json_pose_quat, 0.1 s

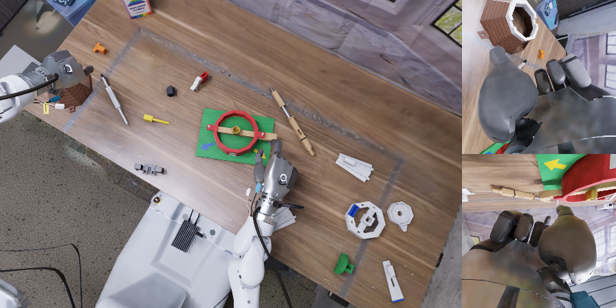R 559 -122 103, 58 46 -67, -80 45 -39, 23, tips -35 -150 236, -34 -181 238, -13 -152 139, 9 -147 136, 26 -157 126. L 456 487 152, 11 59 -80, 98 -18 1, 91, tips -47 108 241, -48 215 239, -12 143 142, 9 141 144, 23 151 131. Camera 318 -134 956, 20 11 -97, 48 -88 0
{"right": {"position": [0.559, -0.122, 0.103], "rotation": [0.406, -0.526, 0.747, 0.023], "gripper": 0.023, "thumb": [-0.035, -0.150, 0.236], "index": [-0.034, -0.181, 0.238], "middle": [-0.013, -0.152, 0.139], "ring": [0.009, -0.147, 0.136], "little": [0.026, -0.157, 0.126]}, "left": {"position": [0.456, 0.487, 0.152], "rotation": [0.201, -0.726, -0.610, -0.248], "gripper": 0.091, "thumb": [-0.047, 0.108, 0.241], "index": [-0.048, 0.215, 0.239], "middle": [-0.012, 0.143, 0.142], "ring": [0.009, 0.141, 0.144], "little": [0.023, 0.151, 0.131]}}

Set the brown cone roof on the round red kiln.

{"right": {"rotation": [0.406, -0.527, 0.746, 0.023], "gripper": 0.022, "index": [-0.034, -0.182, 0.238]}, "left": {"position": [0.452, 0.506, 0.153], "rotation": [0.212, -0.714, -0.619, -0.248], "gripper": 0.093}}
